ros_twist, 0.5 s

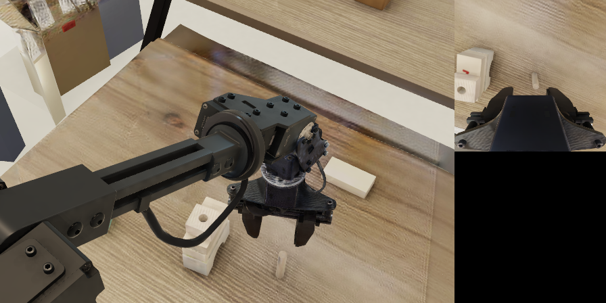R 278 -35 93, 2 -1 -100, 38 -93 2, 35. Camera -4 -161 591, 52 35 -78, 55 -83 0

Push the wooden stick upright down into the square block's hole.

twist: {linear: {x: -0.003, y: -0.009, z: -0.037}, angular: {x: -0.01, y: 0.04, z: 0.02}}
gripper: {position: 0.034}
